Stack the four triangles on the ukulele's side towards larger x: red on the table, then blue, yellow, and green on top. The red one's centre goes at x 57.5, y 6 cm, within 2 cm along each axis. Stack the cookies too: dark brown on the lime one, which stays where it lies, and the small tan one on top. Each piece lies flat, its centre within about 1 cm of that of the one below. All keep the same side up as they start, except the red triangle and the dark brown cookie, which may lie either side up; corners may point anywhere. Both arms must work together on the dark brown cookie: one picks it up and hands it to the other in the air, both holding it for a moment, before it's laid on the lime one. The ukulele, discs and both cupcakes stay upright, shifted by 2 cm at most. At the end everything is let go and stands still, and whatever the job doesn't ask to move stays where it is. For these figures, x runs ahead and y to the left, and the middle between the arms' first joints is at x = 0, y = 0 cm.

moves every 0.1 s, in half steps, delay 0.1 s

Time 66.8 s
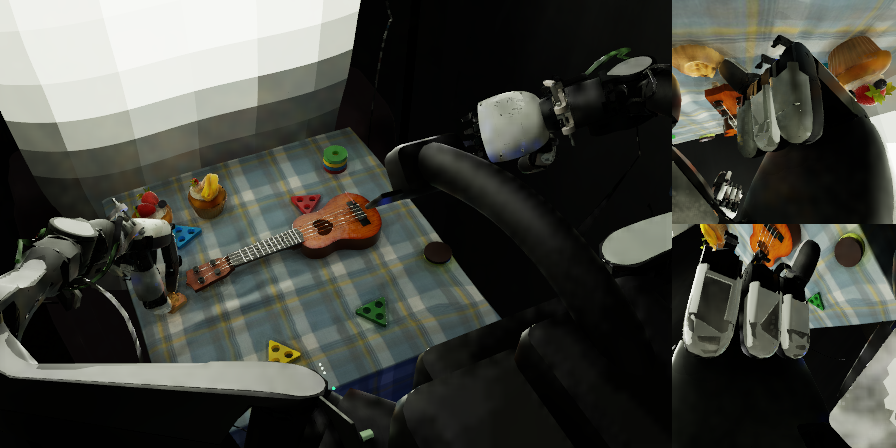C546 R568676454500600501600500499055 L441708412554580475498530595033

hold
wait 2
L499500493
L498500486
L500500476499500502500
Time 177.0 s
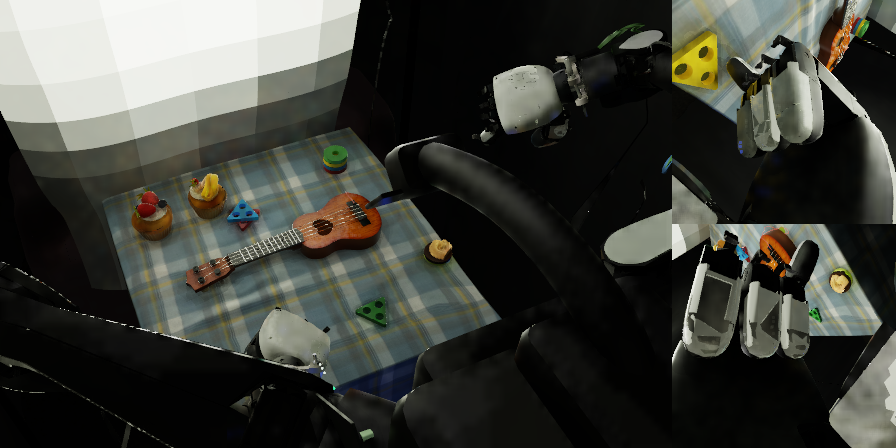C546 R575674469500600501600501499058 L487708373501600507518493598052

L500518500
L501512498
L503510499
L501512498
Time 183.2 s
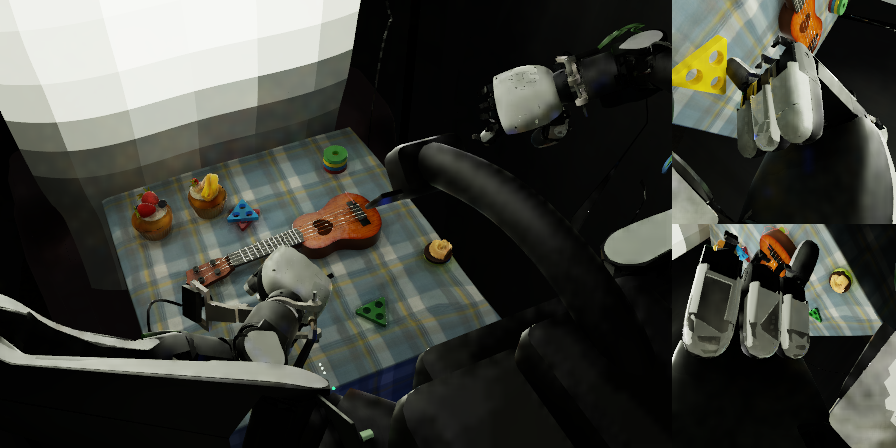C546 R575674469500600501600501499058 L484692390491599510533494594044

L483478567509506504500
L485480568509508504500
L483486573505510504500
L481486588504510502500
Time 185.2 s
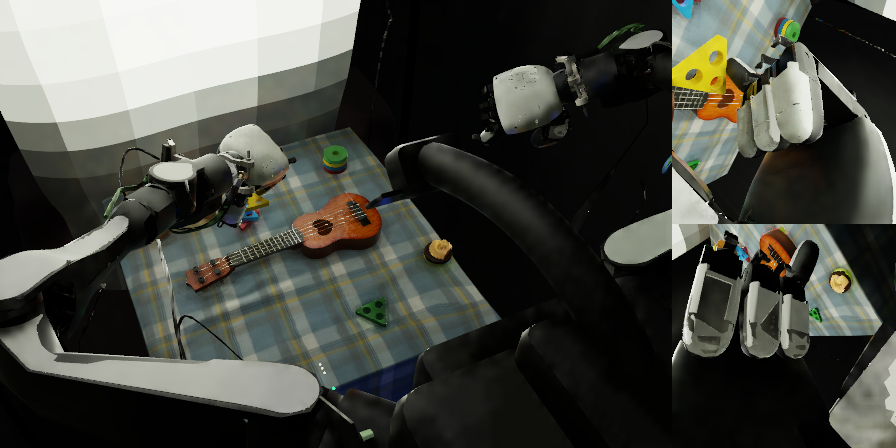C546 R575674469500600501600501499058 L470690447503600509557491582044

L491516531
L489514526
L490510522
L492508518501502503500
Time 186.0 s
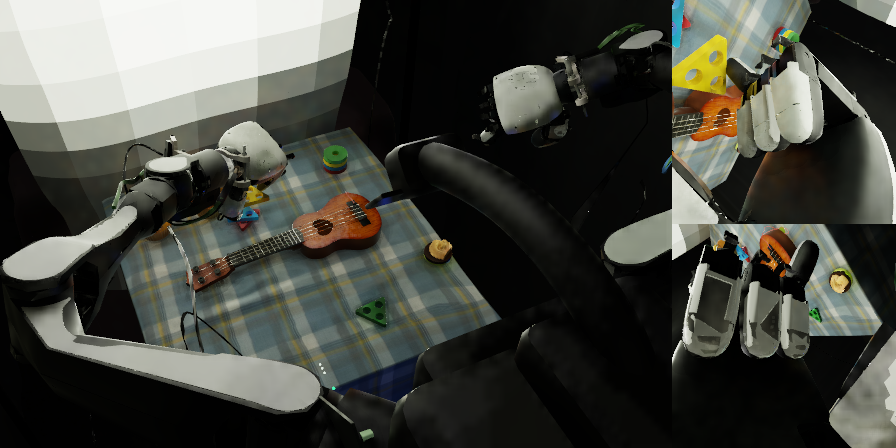C546 R575674469500600501600501499058 L469695454506599508559490580044

L494502508
L494498504
L492498503
L492498503
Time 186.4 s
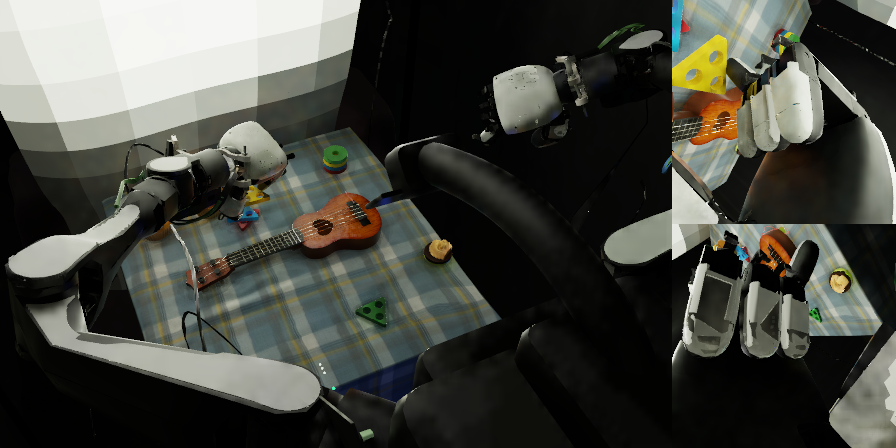C546 R575674469500600501600501499058 L469696455506599508559490580044

L492498503
L492498503
L492498503
L492498503
L490498502
L492498503
L491498505
L491498505
L492496503
L492496503
L492498503
L481512509503500508500
L471526511502500510500
L468532512501498512500
L474528510500496509500
L478520510501498507500
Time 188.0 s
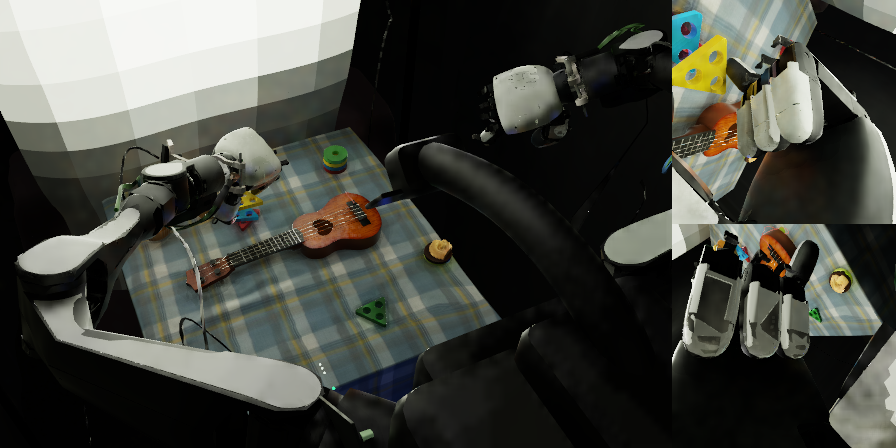C546 R575674469500600501600501499058 L465700456503600509560491580044

L481514509501500507500
L481510509
L483506508
L487508505
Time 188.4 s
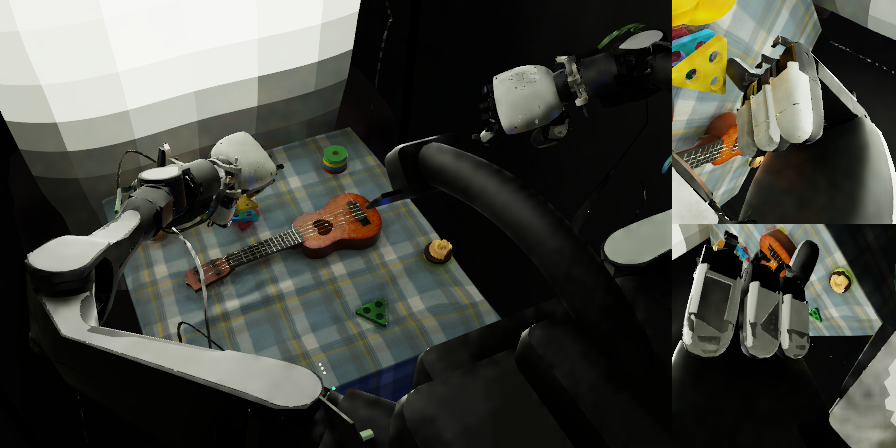C546 R575674469500600501600501499058 L463703457502600509560492580044

L492512503
L492510503
L493508501
L492506503
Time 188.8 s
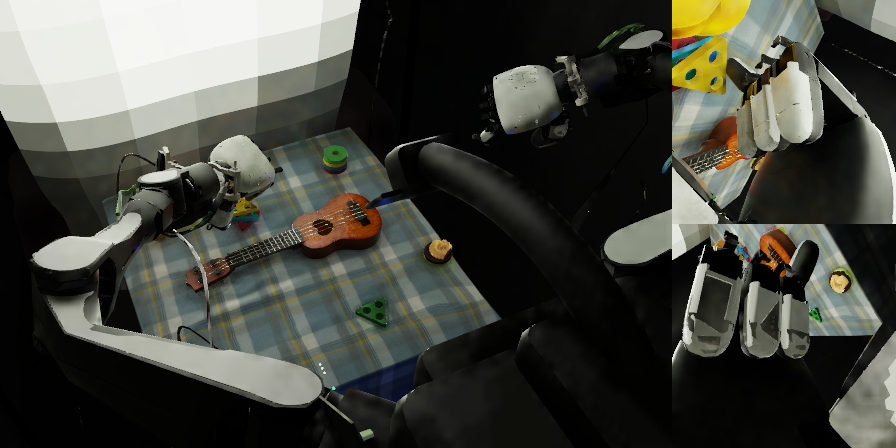C546 R575674469500600501600501499058 L463705457502600509560492580044

L492504503
L492502503
L492498503
L492498503
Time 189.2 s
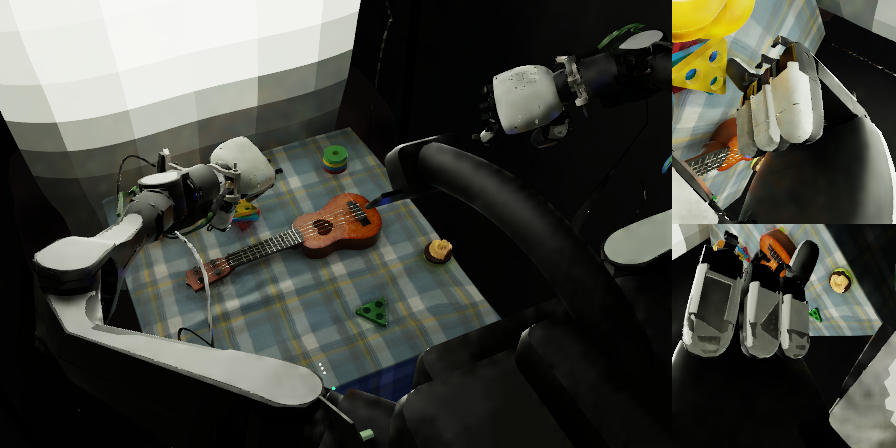C546 R575674469500600501600501499058 L462706457502600509560492580044

L493498501
L493498501
L492498503
L490498502
L490498502
L492498503
L492498503
L492498503
L492498503
L495500502
L500502500
L500504500
L500506500
L498504499500500500514
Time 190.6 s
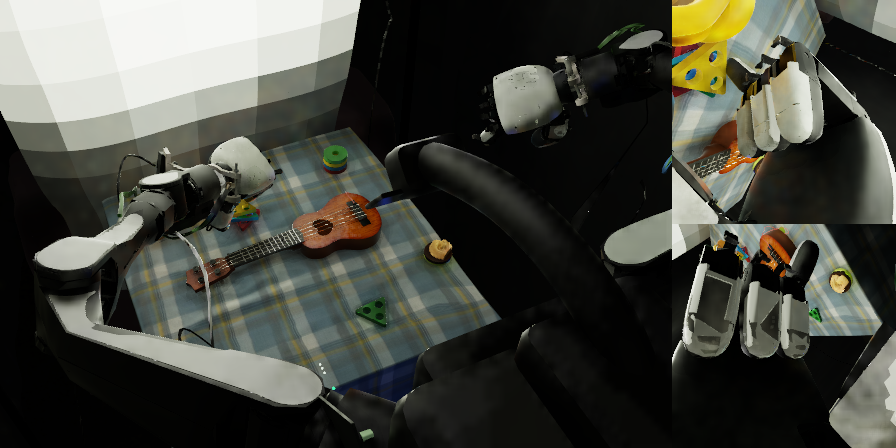C546 R575674469500600501600501499058 L462706458501600509560492580044

L498502499500500500513
L496500500501500503507
L496500500501500503505
hold
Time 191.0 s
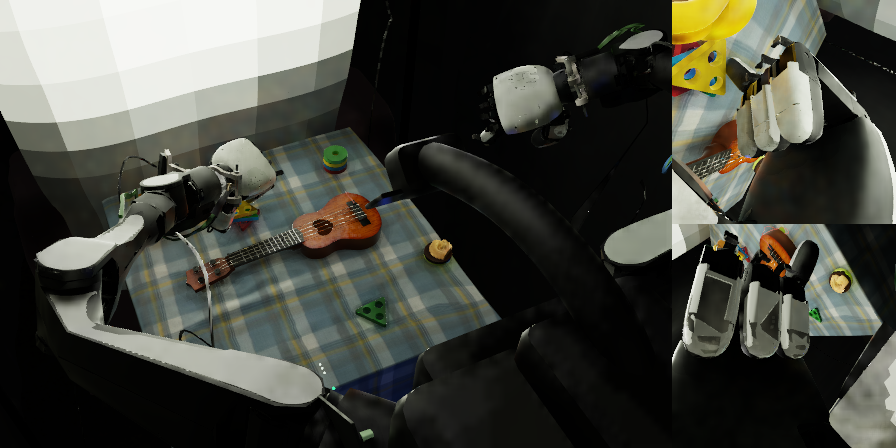C546 R575674469500600501600501499058 L462706458501600510560492580046

hold
L499480497499498502505
L502462496499498502505
L525460478497490497495
L541468461495482491495
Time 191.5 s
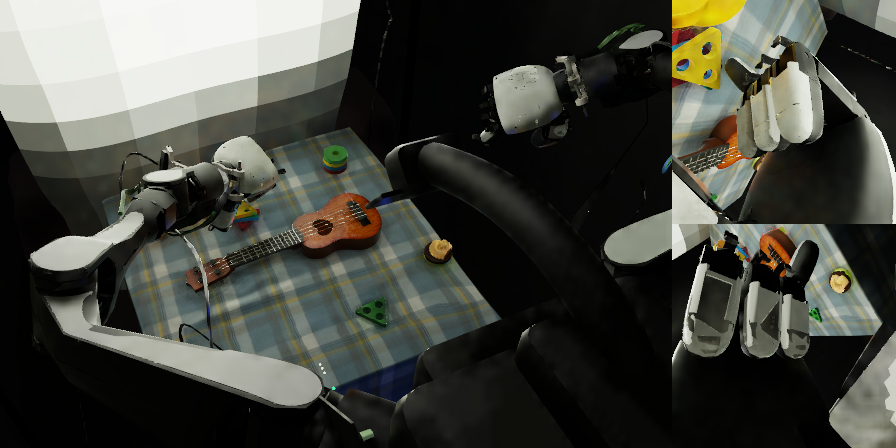C546 R575674469500600501600501499058 L464704457501600508559493581047

L548482451493482490495
L552490447489482491495
L553492445487478494495
L548490451489480495500
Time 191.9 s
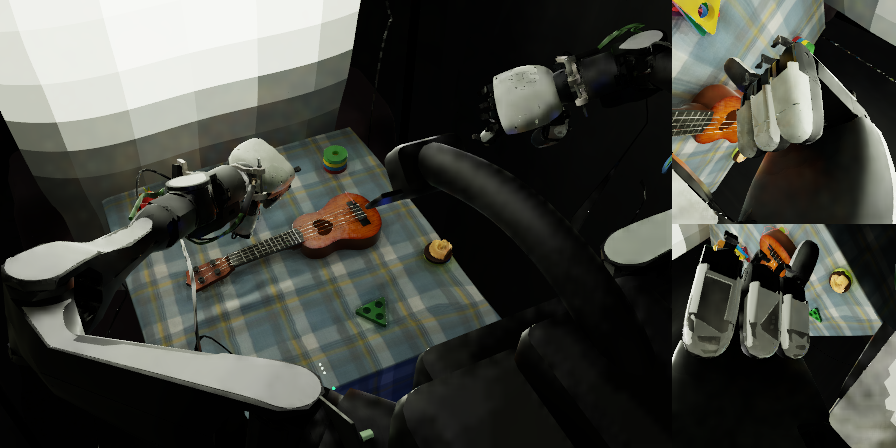C546 R575674469500600501600501499058 L473701448507600502546495588044

L553492449489482495500
L554496447487480494500
L551496450488480497500
L555496450488482497500
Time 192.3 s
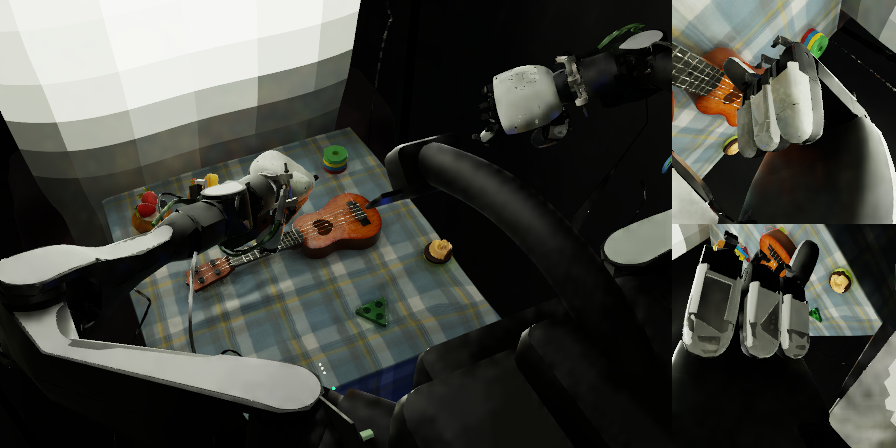C546 R575674469500600501600501499058 L482701439511599495533501594043

L558496449486482498500
L558498449486482498500
L564498450487484501500
L565498448486484502500
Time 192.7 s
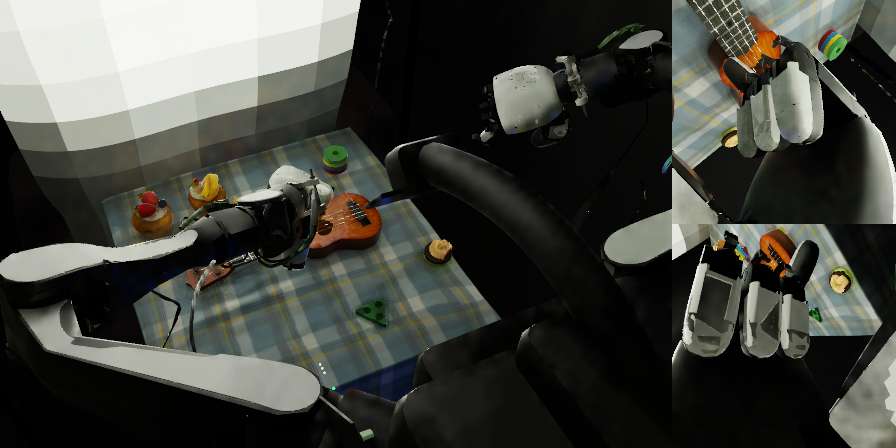C546 R575674469500600501600501499058 L491701429514598487519510598043

L567498447487484501500
L567496447486486502500
L567498447484488506500
L566498450486488507500
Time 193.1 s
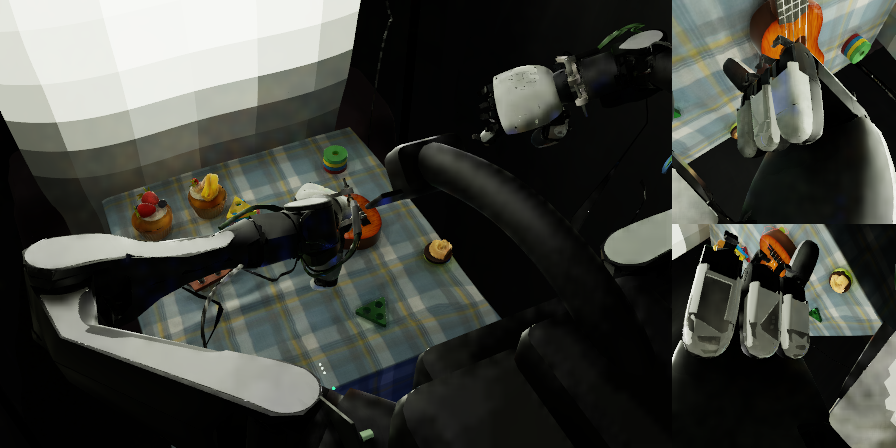C546 R575674469500600501600501499058 L501701419515597478506521598043

L568500449487488510500
L566500450488490512500
L562502455489492510500
L550500467492496508500
